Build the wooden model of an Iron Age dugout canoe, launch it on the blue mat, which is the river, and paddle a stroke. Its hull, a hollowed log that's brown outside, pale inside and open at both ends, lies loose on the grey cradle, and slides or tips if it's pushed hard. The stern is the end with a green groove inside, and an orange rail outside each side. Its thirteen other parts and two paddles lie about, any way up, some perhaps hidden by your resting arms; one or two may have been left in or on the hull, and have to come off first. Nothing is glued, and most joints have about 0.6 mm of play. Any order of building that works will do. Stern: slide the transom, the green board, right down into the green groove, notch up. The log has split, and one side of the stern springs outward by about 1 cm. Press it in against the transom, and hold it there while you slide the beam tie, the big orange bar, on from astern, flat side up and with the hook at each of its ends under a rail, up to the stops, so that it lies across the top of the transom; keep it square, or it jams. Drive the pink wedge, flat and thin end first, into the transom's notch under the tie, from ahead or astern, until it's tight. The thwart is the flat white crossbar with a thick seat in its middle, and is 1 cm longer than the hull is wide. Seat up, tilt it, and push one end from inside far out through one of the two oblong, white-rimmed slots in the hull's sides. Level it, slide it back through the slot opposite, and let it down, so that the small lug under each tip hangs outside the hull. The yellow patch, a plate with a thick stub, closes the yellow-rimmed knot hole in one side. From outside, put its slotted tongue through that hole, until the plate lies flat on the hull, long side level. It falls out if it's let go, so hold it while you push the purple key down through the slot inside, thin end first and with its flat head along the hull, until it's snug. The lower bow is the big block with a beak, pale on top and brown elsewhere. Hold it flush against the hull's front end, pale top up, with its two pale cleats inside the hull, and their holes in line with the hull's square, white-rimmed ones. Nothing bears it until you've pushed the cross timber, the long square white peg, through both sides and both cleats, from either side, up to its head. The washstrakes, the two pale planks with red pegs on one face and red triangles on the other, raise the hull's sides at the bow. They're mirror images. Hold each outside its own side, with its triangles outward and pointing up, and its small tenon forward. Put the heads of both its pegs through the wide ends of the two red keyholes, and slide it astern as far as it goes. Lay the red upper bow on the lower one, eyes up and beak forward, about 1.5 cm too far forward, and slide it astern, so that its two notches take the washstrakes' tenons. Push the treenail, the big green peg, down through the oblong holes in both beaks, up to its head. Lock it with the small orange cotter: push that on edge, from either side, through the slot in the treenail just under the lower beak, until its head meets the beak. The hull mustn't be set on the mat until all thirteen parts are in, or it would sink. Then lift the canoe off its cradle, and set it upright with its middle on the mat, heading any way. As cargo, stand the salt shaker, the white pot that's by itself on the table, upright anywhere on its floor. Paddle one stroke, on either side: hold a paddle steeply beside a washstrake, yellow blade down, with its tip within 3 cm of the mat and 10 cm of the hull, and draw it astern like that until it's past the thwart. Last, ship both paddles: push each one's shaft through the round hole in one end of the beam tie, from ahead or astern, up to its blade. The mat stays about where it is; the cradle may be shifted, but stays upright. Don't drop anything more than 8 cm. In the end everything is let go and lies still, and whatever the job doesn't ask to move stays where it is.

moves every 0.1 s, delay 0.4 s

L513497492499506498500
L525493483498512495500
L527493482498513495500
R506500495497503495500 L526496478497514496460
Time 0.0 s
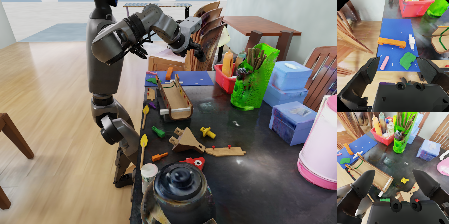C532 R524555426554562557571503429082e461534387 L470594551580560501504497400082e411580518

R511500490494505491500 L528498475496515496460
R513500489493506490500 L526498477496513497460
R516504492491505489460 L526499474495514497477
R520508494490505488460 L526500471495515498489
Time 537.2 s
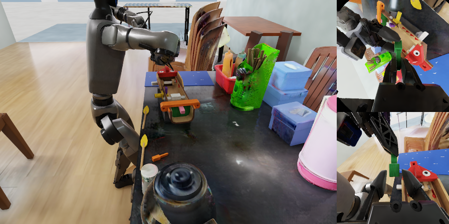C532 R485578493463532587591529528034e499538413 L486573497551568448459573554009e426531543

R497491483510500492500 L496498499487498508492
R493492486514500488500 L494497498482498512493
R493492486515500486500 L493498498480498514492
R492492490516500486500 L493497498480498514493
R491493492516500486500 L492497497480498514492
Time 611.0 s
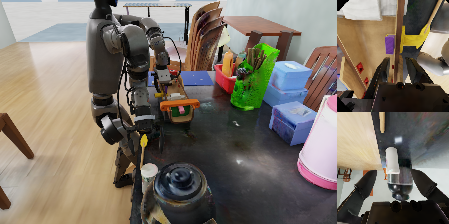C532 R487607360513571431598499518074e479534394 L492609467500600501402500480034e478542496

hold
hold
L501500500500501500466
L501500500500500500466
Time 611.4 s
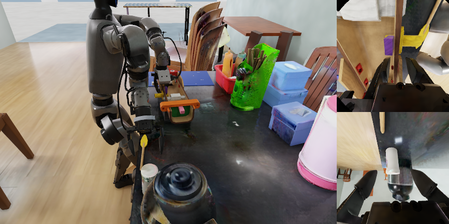C532 R487607360513571431598499518074e479534394 L492609467498600502402499480034e477542495

L501500500500500500480
L499500500500500501487
L499500500500500501487
L499500500500500501487
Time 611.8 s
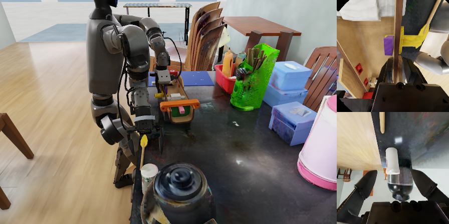C532 R487607360513571431598499518074e479534394 L492609467499600502402499481017e477542495

hold
hold
hold
hold
hold
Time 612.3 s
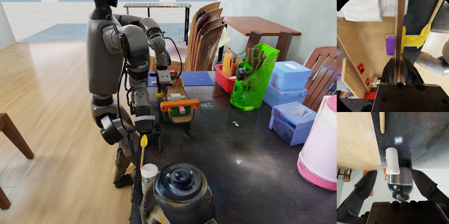C532 R487607360513571431598499518074e479534394 L493609467499600502402500481014e477541495

L499496500
L499491500
L499486499
L500483499
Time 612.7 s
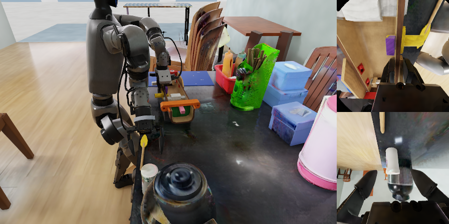C532 R487607360513571431598499518074e479534394 L493609467499600502402500481014e477541495

L502482499
L503482499
L504482499
L506482500500500496490
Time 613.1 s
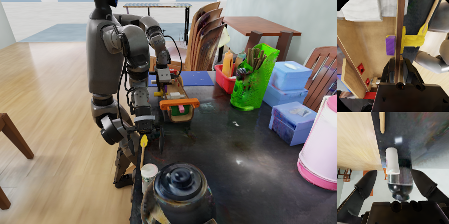C532 R487607360513571431598499518074e479534394 L492607467497600502402498481014e478540495

L506481501500499496490
L506481500500499497490
L507486500500500497490
L507492500500500497490
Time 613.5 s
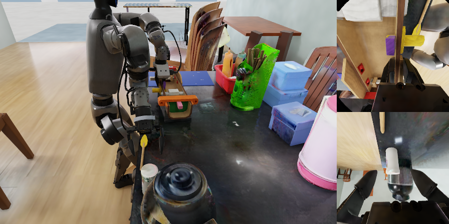C532 R487607360513571431598499518074e479534394 L490602467495600502402496481014e478536495

L507495501500500496490
L508496501500500495490
L508496501500499495490
L508496500499499496490
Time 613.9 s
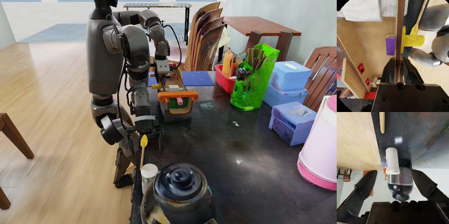C532 R487607360513571431598499518074e479534394 L490598467494600502402495481014e477533496

L507496501499499497490
L507496501500499497490
L507497501500499496490
L508497501500500496490
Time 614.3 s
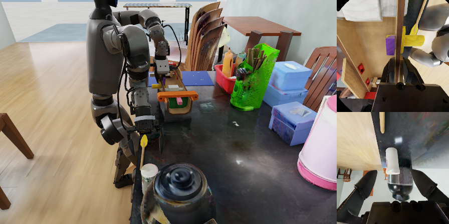C532 R487607360513571431598499518074e479534394 L490597467495600502402496482014e477533496

L508497501500500496490
L507496500500500496490
L508496501500499496490
L508496501500499496490
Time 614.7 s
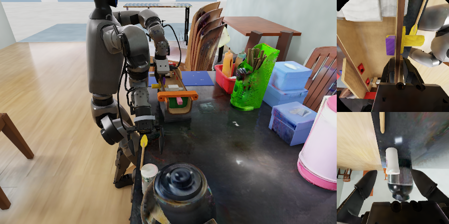C532 R487607360513571431598499518074e479534394 L490597467495600502402495481014e477533496

L508496500500500496490
L508496500500500496490
L507490514500502496490
L508484528500505495490
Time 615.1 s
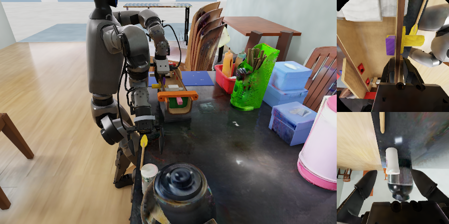C532 R487607360513571431598499518074e479534394 L490597467494600502402495481014e477533496

L507480538500507495490
L505481538500508495490
L505482536499508496490
L507483536500507496490
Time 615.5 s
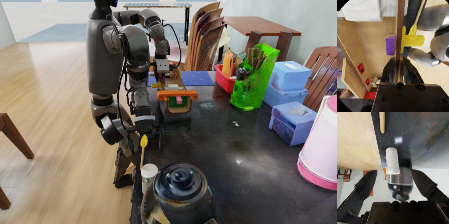C532 R487607360513571431598499518074e479534394 L490596469494600501402494482014e477532498

L509485538500506495490
L510486538500505495490
L510487538500504495490
L512489539501503495490
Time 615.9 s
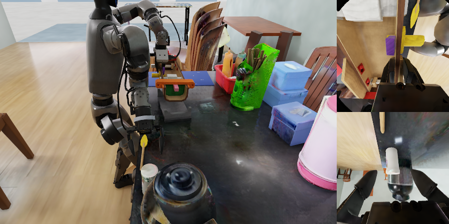C532 R487607360513571431598499518074e479534394 L490591483494600501401494488014e474525511

L513490540500503495490
L513491540500502495490
L514493541501501495490
L514495542501500494490
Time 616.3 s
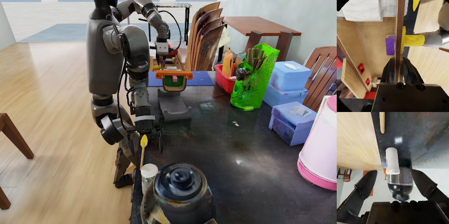C532 R487607360513571431598499518074e479534394 L490587497494600500401494491014e467521521

L514496542501500494490e485508518
L511500542501499495490e485511518
L510503542501499495490
L512502539501499494490
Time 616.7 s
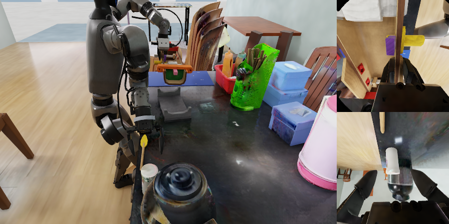C532 R487607360513571431598499518074e479534394 L492586510494600499401494491014e461521529

L507505540501500494490
L502509540501500495490
L499510538501500495490
L495512535501502494490
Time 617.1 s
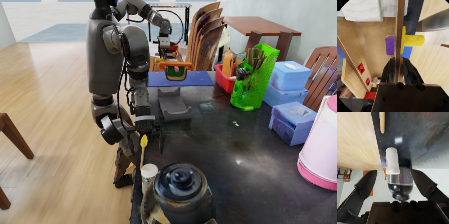C532 R487607360513571431598499518074e479534394 L492589524494600499401494489014e456524534

L492513533501503494490
L490514531501504494490
L487515527501506495490
L485515525501507494490
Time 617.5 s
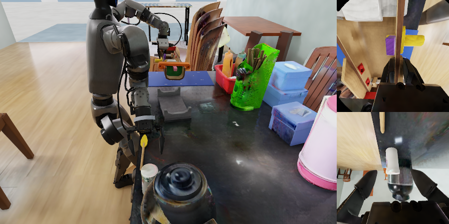C532 R487607360513571431598499518074e479534394 L489594537494600498401494488014e452528538

L484514523501507494490
L491508516501505495490
L494505512501505495490
L495505510501504495490e488505504
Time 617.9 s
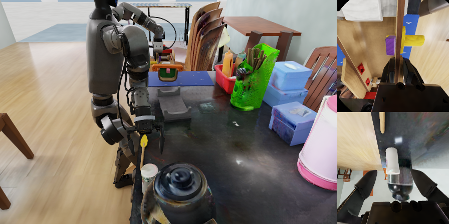C532 R487607360513571431598499518074e479534394 L482601547495600498400495492014e447532541

L492506510501504495490e488506504
L495503510501503495490
L502499507501503494490
L503500505500503494490
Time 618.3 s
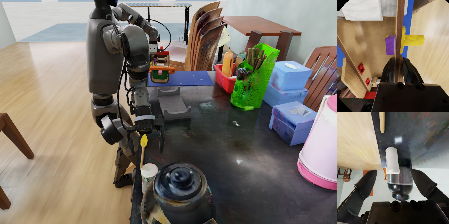C532 R487607360513571431598499518074e479534394 L476605551496600498400496499014e443534542

L500501506500502496490
L499501507500501496490
L499501507501501496490
L500501506501501496490
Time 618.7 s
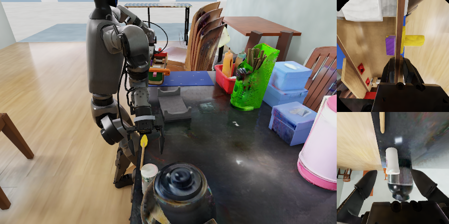C532 R487607360513571431598499518074e479534394 L472608554496600499400496503014e440535543

L502499505501500496490
L503498503500499496490
L505497503500499496490
L505497503500499496490
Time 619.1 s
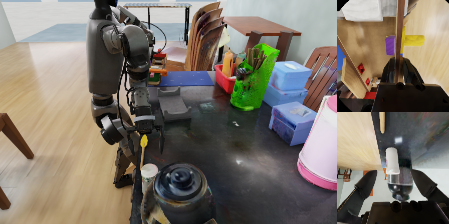C532 R487607360513571431598499518074e479534394 L470609555497600499400497506014e440536544

L505498503500499496490
L505498503500499496490
L505498503501499496490
L506497502501499496490
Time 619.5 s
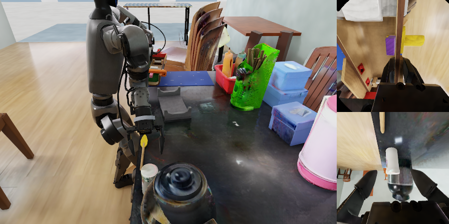C532 R487607360513571431598499518074e479534394 L469609555497600499400497507014e439536544

L506497502500499497490
L506497503500499496490
L506497503500498496490
L505497502500498496490
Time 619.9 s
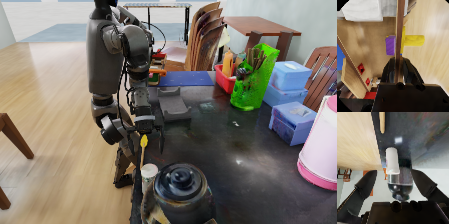C532 R487607360513571431598499518074e479534394 L469609555497600499400497507014e439536544

L505497502500498496490
L505497501500499496490
L506497502500499496490
L506497502500499496490
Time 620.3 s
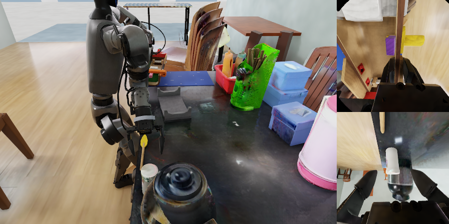C532 R487607360513571431598499518074e479534394 L469609556497600499400497507014e439536544

L506497503500498496490
L506497502500498496490
L506497502500499496490
L506497502500499496490
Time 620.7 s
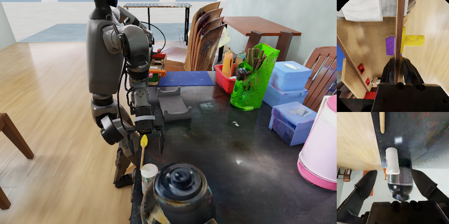C532 R487607360513571431598499518074e479534394 L469609555497600499400497507014e439536544

L506497502500499496490
L506501502501498496490
L507504503501497496490
L507507502502497496490
L506507503502496496490
L507507503502496495490
L507507503502496495490
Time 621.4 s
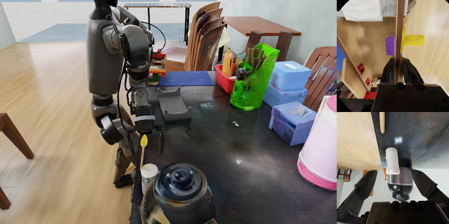C532 R487607360513571431598499518074e479534394 L469610555497600499400497507014e439536544

L506504503501497495490
L506502503501498496490
L505501503500498496490
L505501503500498497490
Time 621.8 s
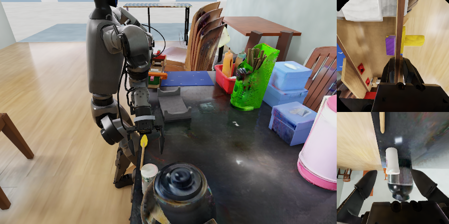C532 R487607360513571431598499518074e479534394 L469613555497600501400497505014e440538544

L504501503500498497490
L505501503500499497490
L504501503500499497490
L504501503500499496490
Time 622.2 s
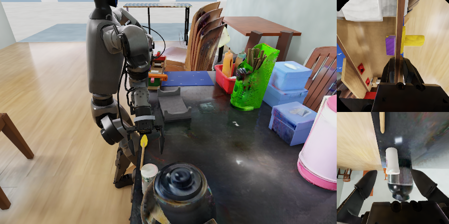C532 R487607360513571431598499518074e479534394 L469615555498600501400498504014e441539543

L503502502500499497490
L503502501500499497490
L503501501
L502501501
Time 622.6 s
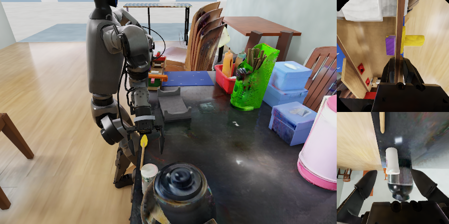C532 R487607360513571431598499518074e479534394 L469616556498600501400498504014e442539543

L502501501
L502501501
L502501501
L502500501
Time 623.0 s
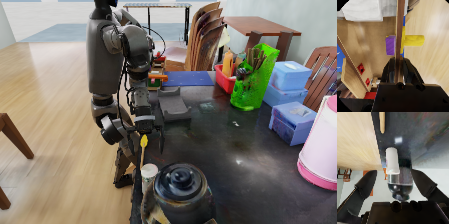C532 R487607360513571431598499518074e479534394 L470616556498600502400498503014e442540543

L502500501
R502505493499504500500 L502500501500499498518
R504511486499507501500 L502500501500499498518
R505515481499510501500 L502491501500499498515
R506517481500510501500 L501482500
R505518480500506500500 L500476499
R504517481 L499478498
R503513486 L499485498
R502510488 L499487499
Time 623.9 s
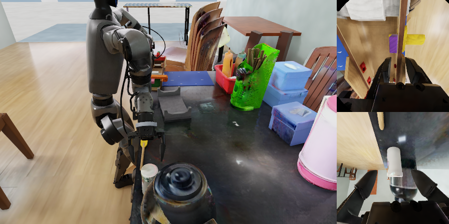C532 R487610356506570429600501510074e480537393 L470614556500600502400500503031e441539543

R501509489 L500488499
R500509489 L500488500
R500507490 L501491499
R500506492 L501492500
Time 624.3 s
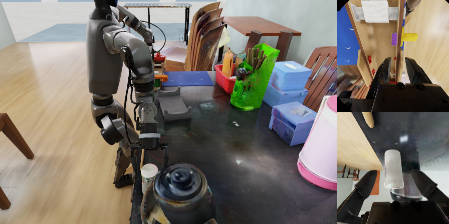C532 R489616351504570429600501507074e480543393 L470607556500600502400500503031e438534544

R500504494 L501495500
R500504495 L501498500
R499504494
R499504495
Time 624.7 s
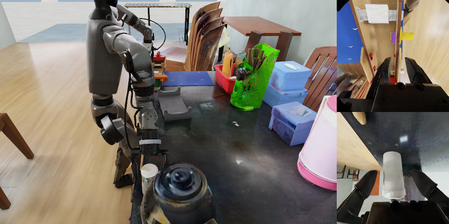C532 R489619348504570429600500506074e480546393 L470603556500600502400500502031e436533544

R499503495
R499502496
R499501497
R499500498
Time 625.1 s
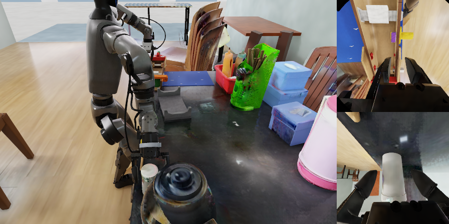C532 R489620346504570429600500506074e480548394 L470602556500600502400499502031e436532544

R499500498
R499500498
R499500498499501501460
R498501499500501501460
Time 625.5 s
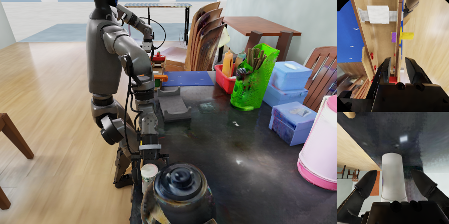C532 R489621345504570429600500506074e480548394 L470602556500600502400500502031e436532544

R498500499500501501460
R499500499500500500460
R500499499499500500469
R500499499499500500469
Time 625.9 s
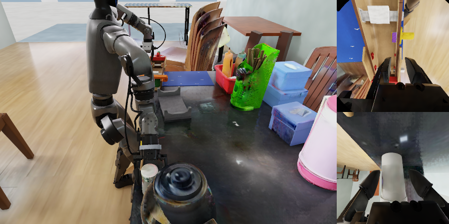C532 R489621345504570429600500506053e480549394 L470602556500600502400500502031e435532544

R500499499499500500469
R499499498
R500499498
R500499498
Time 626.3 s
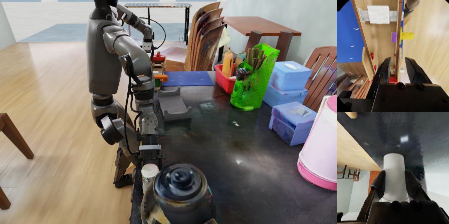C532 R489621345503571429600501506033e480549394 L470602556500600502400500502031e435532544

hold
R500499498
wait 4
R499492499
R500485500
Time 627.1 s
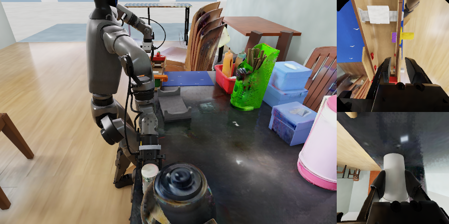C532 R489621345503570429600501506033e480548394 L470602556500600502400500502031e435532544

R499472504
R500464507
R499472506
R506490512502492505490
R514501516503486508490
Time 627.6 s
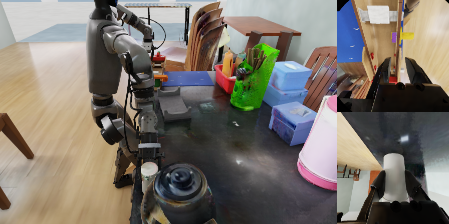C532 R488618345503570429600501505033e480546393 L470602556500600502400500502031e435532544

R522499519503480509490
R523500521502479510490
R523501524502478510490
R524501527502478510490
